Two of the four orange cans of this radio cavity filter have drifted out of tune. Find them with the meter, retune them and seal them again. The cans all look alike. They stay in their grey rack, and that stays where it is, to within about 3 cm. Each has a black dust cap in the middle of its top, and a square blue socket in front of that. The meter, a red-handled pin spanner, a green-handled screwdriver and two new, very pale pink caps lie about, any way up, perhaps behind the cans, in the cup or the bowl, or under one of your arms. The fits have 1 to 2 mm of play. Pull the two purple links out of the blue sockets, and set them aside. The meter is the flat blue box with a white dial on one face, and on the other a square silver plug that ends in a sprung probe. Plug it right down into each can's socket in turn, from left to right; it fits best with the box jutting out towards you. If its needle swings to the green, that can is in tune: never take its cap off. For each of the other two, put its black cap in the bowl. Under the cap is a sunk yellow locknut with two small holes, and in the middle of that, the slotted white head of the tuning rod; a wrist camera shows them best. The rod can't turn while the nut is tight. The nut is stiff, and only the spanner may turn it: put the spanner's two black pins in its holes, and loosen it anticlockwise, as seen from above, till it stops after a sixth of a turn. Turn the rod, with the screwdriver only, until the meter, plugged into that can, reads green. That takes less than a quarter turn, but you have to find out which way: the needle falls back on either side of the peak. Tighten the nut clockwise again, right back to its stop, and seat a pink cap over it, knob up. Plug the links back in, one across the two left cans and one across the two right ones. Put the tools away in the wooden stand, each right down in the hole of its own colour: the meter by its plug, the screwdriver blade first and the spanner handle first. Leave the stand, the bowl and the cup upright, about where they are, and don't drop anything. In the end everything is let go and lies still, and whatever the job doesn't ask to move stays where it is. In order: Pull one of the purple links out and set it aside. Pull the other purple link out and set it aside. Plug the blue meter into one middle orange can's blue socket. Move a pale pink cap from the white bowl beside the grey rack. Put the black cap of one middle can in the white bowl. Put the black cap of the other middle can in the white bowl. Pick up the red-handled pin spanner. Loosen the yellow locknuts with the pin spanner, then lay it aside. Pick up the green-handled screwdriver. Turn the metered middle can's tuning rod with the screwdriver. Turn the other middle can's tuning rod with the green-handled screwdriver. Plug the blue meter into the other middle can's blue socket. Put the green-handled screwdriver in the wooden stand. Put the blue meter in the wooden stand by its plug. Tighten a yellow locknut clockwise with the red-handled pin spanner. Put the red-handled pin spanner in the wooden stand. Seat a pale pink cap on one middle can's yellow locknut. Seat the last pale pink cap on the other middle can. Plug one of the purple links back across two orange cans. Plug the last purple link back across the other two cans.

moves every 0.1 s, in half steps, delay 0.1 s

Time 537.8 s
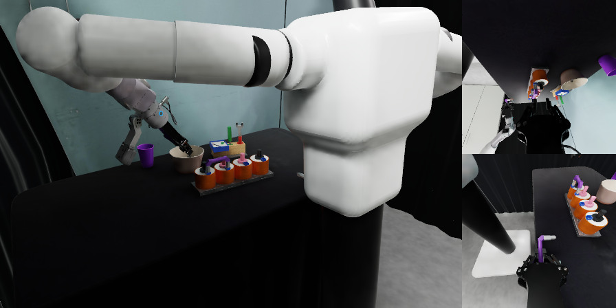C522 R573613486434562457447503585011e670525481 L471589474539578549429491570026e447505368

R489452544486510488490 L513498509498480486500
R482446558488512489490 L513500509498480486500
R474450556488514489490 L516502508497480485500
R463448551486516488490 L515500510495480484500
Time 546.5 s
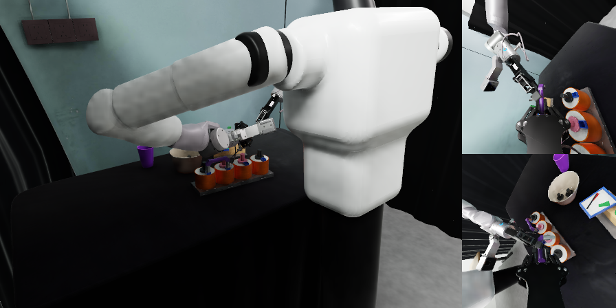C522 R522586512445567451505562579026e628524509 L521588513545520587531588464013e451537397

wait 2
R508488506
R517478515
R525464526
R529458531
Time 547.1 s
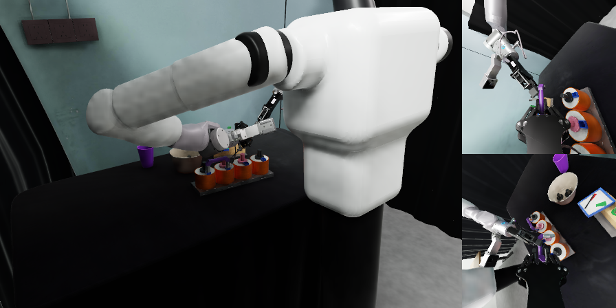C522 R525582514445567450505562578026e630522509 L521588513545520587531588464013e451537397

R542482537504504500500
R553510541508508502500e541478490
R539514524504506500500e529482492
R539520520505506498500 L501488498493498501490
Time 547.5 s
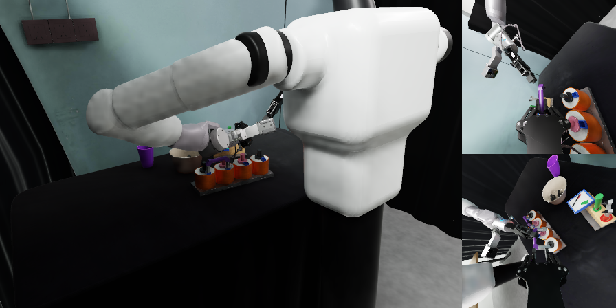C522 R534582522443569455508559580026e636519507 L521588513545520587531588464013e451536397

R543530522509508500500 L500476496485498499490
R552538526509510500500 L503464495487500498490
R542530519506506501500 L501462494479500498490
R533524515504506500500 L501462489466498496490
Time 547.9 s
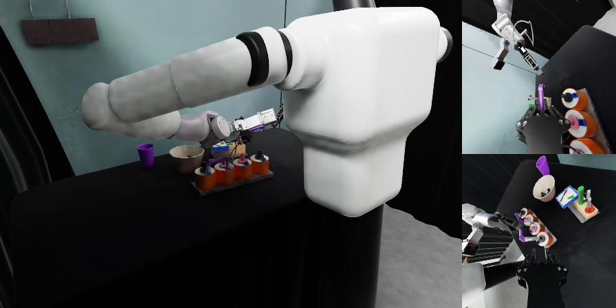C522 R542587527440571463512554583026e642518505 L522584511544533584532581451013e449532396

R517514506 L502458492467496499490
R505506498 L503468490467496499490
L505484489465496498490
L505492489464496500490
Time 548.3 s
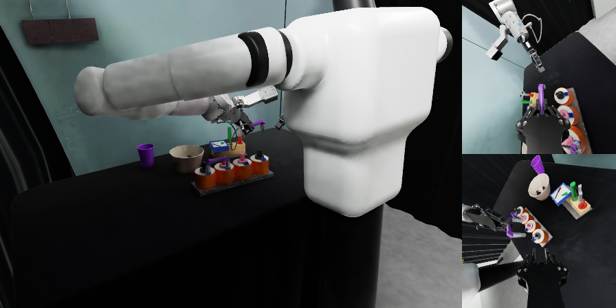C522 R544589528440571465514553584026e645518504 L521580509541554573536564432013e448526397

L507504490466494501490
L506510492466492501490
L505528491465492502490
L502536492465492502490
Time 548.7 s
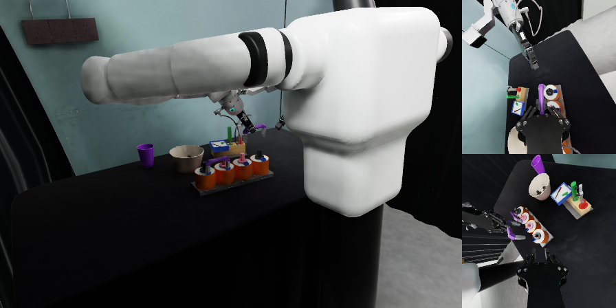C522 R544589528440571465514553584026e645518504 L522584506537572558540544420013e449523404

L501540494472492502490e514512534
L500532500484494501490e511516523
L505532496487496500490
L503528495488498501490
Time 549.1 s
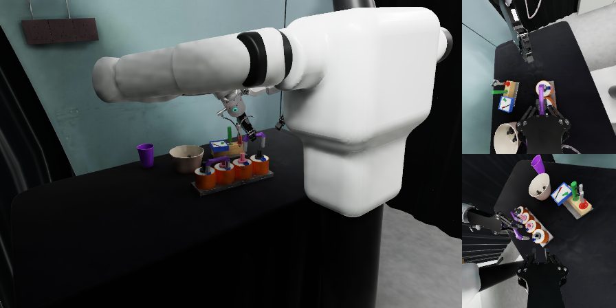C522 R544589528440571465514553583026e645518504 L522590505534580549544533416013e451524410

L503524495491498500490
L502518496493498501490
L501516498
L501516498
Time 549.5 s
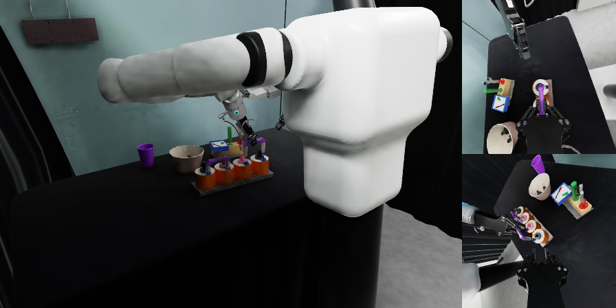C522 R544589527440571465514553583026e645518504 L523594504533583545545528415013e452525412

L501518498
L503518499
L502512501
L503504499
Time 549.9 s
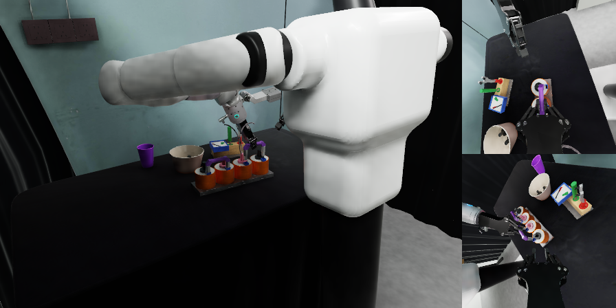C522 R544589527440571465514553583026e645518504 L523598504533583544545528415013e452526412

L500500500
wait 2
L503504499501498498490
L504508500
L504510497
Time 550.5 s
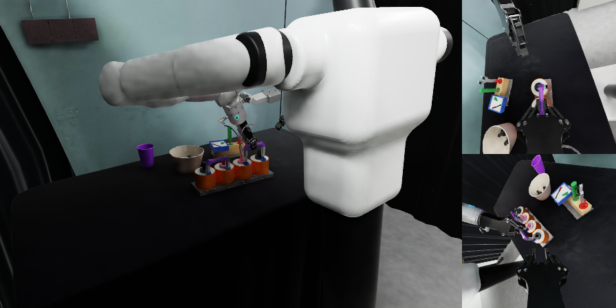C522 R544589527440571465514553583026e645518504 L523598504533583545546528415013e453526412

L503510499
L502514501
L500516500
L500512500
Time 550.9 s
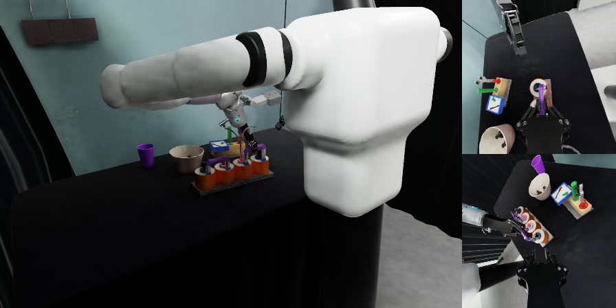C522 R544589527440571465514553583026e645518504 L523600504533583545546528416013e453527412

L500512500
L500514500
L500514500
L500510500
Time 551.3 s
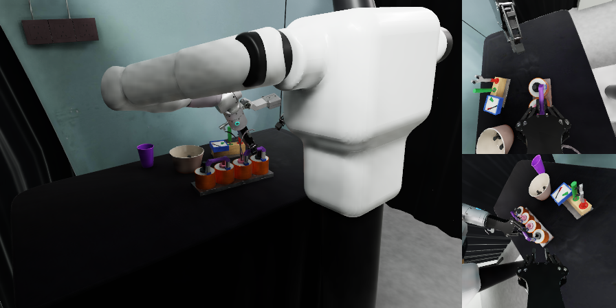C522 R544589527440571465514553583026e645518504 L523603504533583545546528416013e453528412

L500508500
L500506500
hold
hold
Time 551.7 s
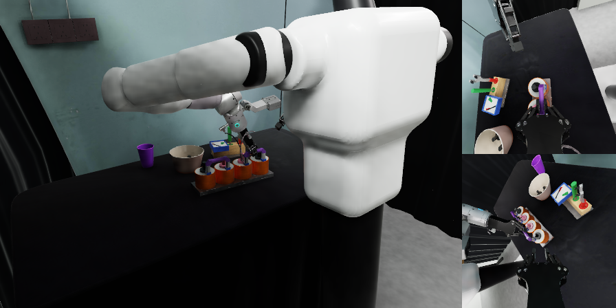C522 R544589527440571465514553583026e645518504 L523604504533583545546528416013e453529412

hold
L500502500500500500516
L500502500500500500516
L500502500500500500513
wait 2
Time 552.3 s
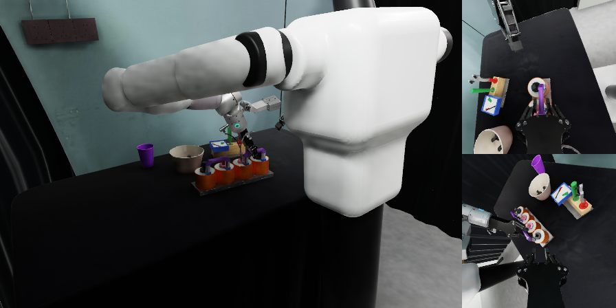C522 R544589527440571465514553583026e645518504 L523604504533583545546528416027e453529412

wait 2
L495486493
L489472486
L482456478
L480446474
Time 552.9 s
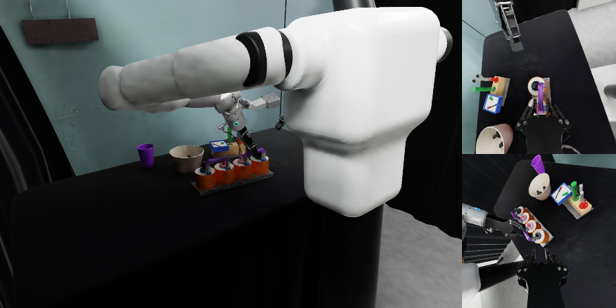C522 R544589527440571465514553583026e645518504 L522601502533583545546528415027e452527410

L476428472
L475414469
L480428478
L487448486
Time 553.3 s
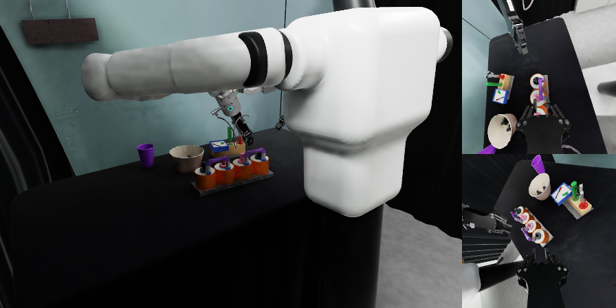C522 R544589527440571465514553583026e645518504 L518587496534583545546527415027e448521403

L493474492
L496490498
hold
hold
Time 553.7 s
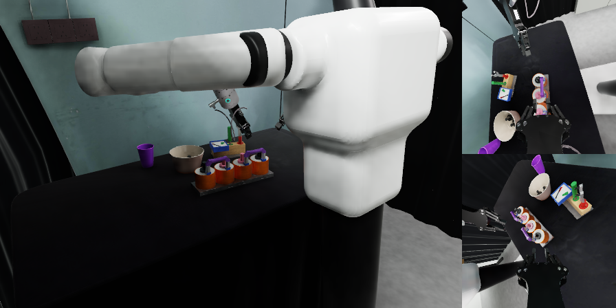C522 R544589527440571465514553583026e645518504 L516583495533583545546528416027e447518401

hold
hold
hold
hold
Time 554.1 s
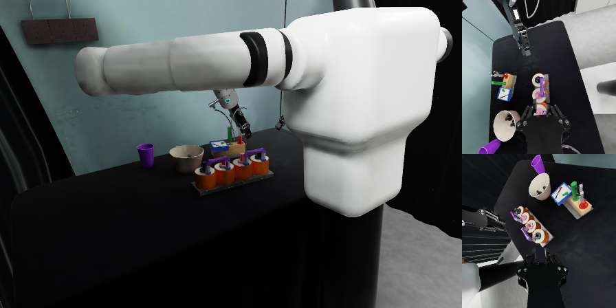C522 R544589527440571465514553583026e645518504 L516583495533583545546528416027e447518401

hold
hold
hold
hold
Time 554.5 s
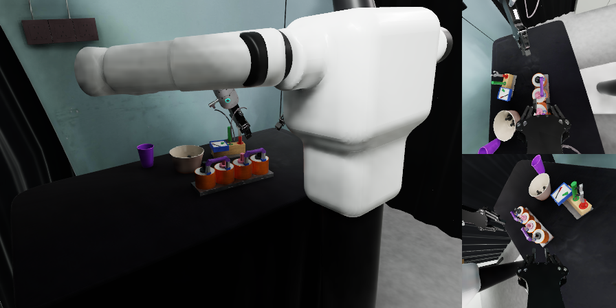C522 R544589527440571465514553583026e645518504 L516583495533583545546528416027e447518400

hold
hold
hold
hold
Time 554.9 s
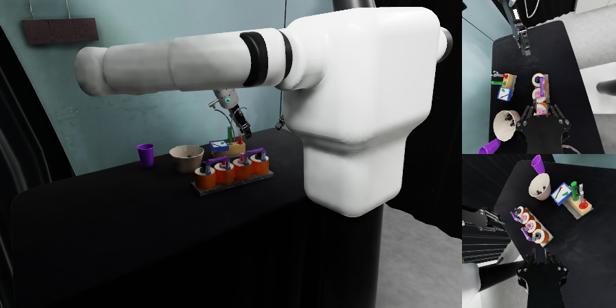C522 R544589527440571465514553583026e645518504 L516583495533583545546528416027e447518400

done
